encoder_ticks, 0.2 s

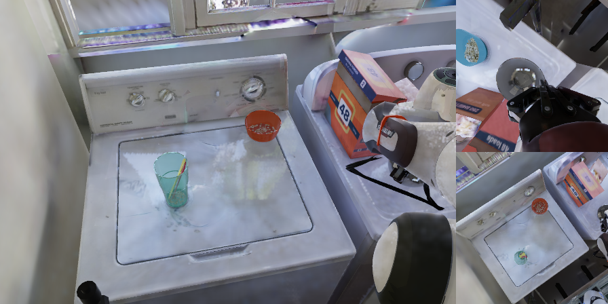R joints -10 4 -22 -119 -2 132 -66, 501 -327 104, 9 -14 -99, -55 82 -17, 4. Camera 24 214 804, 67 -12 -73, -18 -98 0
1937,2095,1792,690,2029,3550,1292,4

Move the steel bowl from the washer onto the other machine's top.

1908,2190,1785,773,2072,3571,1271,0
